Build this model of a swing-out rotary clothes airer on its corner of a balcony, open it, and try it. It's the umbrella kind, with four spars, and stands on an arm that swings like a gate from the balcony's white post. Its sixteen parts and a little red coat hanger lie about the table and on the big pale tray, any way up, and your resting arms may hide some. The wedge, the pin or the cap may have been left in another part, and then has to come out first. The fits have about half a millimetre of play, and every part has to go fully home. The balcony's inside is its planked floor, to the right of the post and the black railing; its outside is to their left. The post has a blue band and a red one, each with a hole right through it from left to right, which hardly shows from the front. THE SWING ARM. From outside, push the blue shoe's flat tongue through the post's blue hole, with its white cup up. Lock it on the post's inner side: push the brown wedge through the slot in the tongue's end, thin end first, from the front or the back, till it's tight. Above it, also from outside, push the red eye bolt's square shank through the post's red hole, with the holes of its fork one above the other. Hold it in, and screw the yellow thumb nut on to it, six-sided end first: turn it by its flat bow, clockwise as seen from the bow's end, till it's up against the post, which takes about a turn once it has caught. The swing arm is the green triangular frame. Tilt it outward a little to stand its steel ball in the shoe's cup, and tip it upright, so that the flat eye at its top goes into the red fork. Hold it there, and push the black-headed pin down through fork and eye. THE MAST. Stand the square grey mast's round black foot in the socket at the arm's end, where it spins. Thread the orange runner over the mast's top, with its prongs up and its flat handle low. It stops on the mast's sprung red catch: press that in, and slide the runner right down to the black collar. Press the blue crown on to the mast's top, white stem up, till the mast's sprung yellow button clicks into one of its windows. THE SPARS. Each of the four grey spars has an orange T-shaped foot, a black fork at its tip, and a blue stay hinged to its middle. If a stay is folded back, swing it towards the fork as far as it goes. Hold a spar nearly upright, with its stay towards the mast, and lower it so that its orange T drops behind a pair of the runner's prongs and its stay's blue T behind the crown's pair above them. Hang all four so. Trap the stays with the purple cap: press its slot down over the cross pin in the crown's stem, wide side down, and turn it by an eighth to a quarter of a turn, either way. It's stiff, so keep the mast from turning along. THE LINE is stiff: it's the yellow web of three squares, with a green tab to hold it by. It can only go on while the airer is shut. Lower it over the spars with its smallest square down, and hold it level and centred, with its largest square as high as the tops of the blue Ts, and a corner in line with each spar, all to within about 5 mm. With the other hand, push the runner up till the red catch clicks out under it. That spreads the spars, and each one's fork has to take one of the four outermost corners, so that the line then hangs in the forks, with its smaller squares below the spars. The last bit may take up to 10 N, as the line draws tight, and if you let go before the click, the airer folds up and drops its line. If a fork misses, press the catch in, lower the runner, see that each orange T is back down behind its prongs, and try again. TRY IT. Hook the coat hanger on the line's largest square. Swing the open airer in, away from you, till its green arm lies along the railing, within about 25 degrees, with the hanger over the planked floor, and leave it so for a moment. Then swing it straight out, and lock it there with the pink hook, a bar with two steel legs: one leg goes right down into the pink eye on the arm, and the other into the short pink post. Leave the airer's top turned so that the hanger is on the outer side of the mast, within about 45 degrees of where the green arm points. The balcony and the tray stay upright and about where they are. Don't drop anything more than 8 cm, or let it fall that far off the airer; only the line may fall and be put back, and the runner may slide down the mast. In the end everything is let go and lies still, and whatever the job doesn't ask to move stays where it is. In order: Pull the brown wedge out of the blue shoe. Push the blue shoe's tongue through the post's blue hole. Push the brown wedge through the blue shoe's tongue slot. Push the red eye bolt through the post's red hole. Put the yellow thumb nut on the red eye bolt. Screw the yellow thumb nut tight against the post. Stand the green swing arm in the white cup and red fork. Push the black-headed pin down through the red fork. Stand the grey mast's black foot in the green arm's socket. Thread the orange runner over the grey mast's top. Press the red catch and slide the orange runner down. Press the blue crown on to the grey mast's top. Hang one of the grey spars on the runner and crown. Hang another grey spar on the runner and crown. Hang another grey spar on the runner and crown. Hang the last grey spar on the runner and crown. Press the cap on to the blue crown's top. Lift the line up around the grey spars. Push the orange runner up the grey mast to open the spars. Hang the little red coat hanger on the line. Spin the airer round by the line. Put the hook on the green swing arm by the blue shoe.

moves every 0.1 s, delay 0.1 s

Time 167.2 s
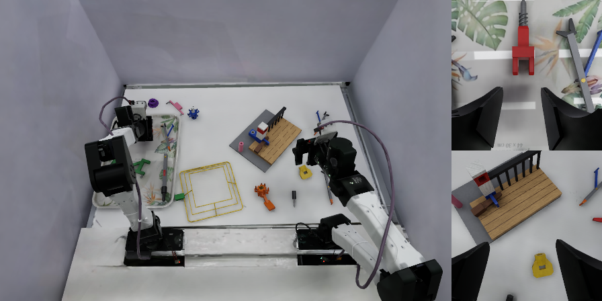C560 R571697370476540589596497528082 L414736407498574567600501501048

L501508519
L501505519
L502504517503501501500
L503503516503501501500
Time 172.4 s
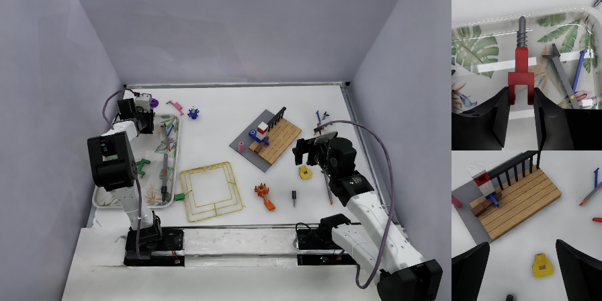C560 R571697370476540589596497528082 L419731416507570571599504487027

L540477508517527504490
L540472508519527504490
L540467509521527505490
L540464509523527505490
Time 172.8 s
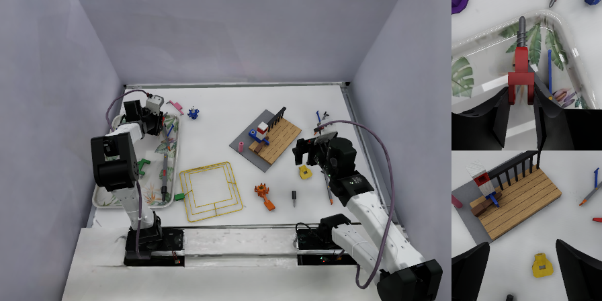C560 R571697370476540589596497528082 L429730417522565573593508465027

L540465507523527505490
L540466505523527505490
L540467506523526505490
L541467508524526504490
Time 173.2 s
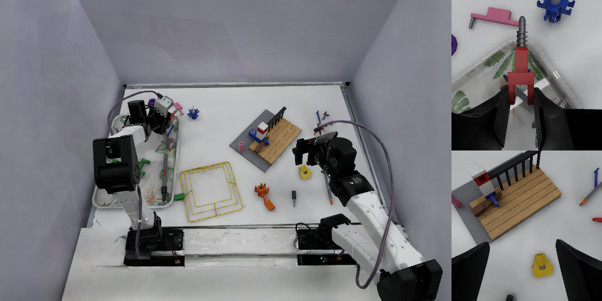C560 R571697370476540589596497528082 L439726418537555575582519446027

L541467513524526504490
L541467516525526504490
L542471520525525504490
L543473525525525504490
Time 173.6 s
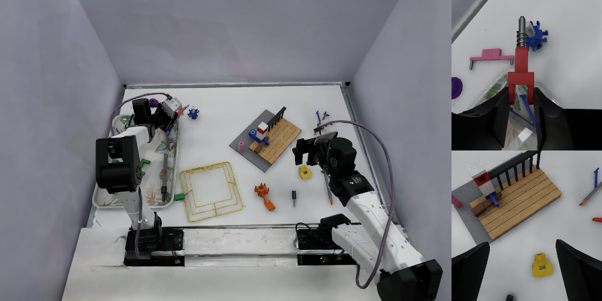C560 R571697370476540589596497528082 L449720422551544574568532434027

L543477526525525504490
L543478524525524504490
L543479520525524504490
L544480517525524504490
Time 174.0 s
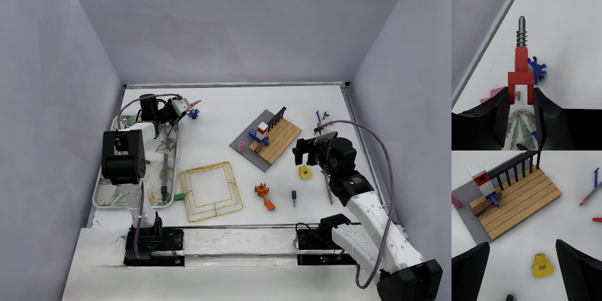C560 R571697370476540589596497528082 L459717429565533569551548428027

L545481515525524503490
L545482512525523503490
L544483509525523502490
L544484506526522502490
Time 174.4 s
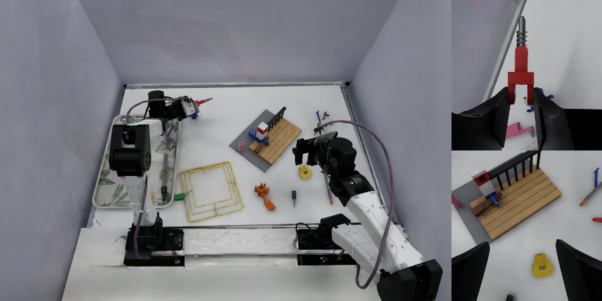C560 R571697370476540589596497528082 L471715434577524560534563430027

L544485504526522502490
L544486502526522502490
L543487499526522501490
L543488497526522501490
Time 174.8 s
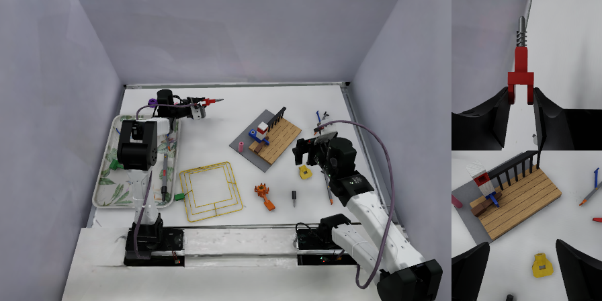C560 R571697370476540589596497528082 L482713437586515548520577439027

L542491494526521501490
L541492491526521500490
L541494488526521500490
L540495487526521499490
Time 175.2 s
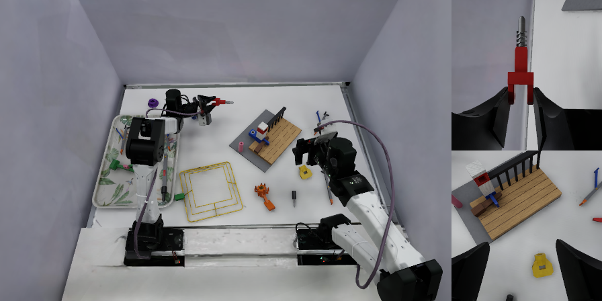C560 R571697370476540589596497528082 L494713437594508533509589455027

L538496485526520499490
L538497483526520499490
L536499480525520498490
L536500478525520498490
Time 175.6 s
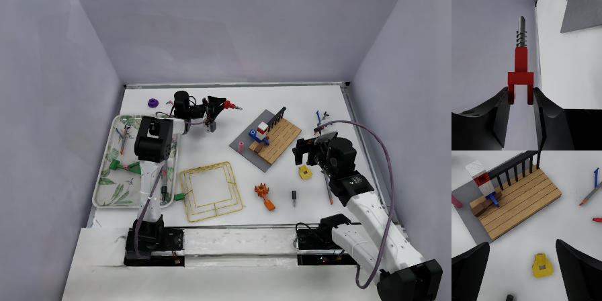C560 R571697370476540589596497528082 L504713434599502517502597474027

L533503476522517498490
L530505475517514498490
L526504476514511498490
L519502482510508498490
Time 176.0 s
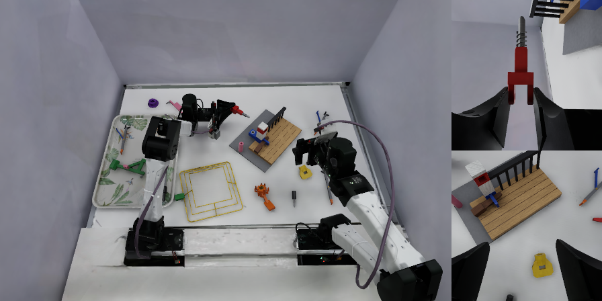C560 R571697370476540589596497528082 L514715428600499502501600493027

L515501485506505499490
L513501487503503499490
L512501487
L513503486
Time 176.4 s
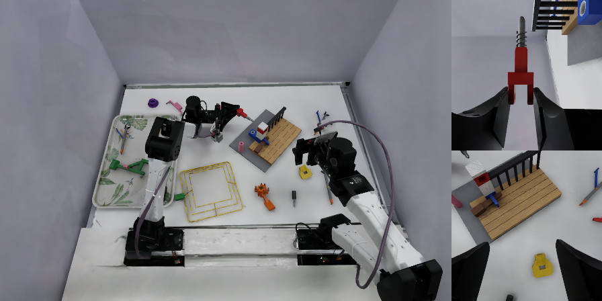C560 R571697370476540589596497528082 L517714425600498497502600500027

L512504487
L511502489
L510500490
L508500492
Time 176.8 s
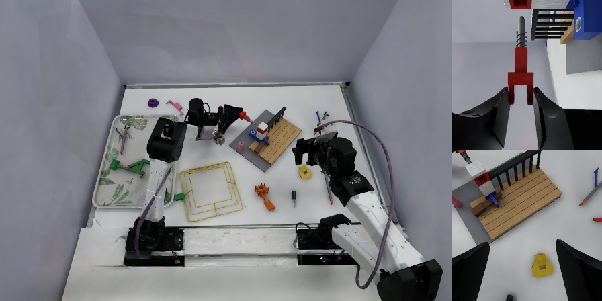C560 R571697370476540589596497528082 L520715422600497495503600501027

L506498494
L505496496
L503495497
L503496497
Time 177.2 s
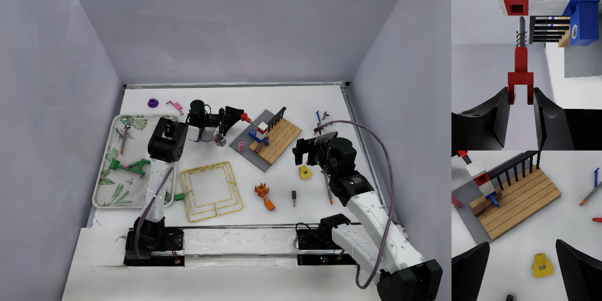C560 R571697370476540589596497528082 L521716421600498495502600500027

L503495497
L503492499
L501490500
L500490501
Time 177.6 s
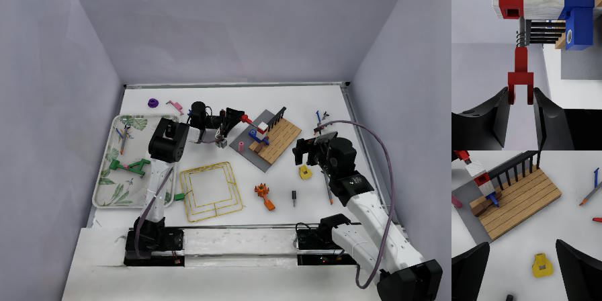C560 R571697370476540589596497528082 L522718420600498495502600499027

L499492500
L499496500
hold
L499503500
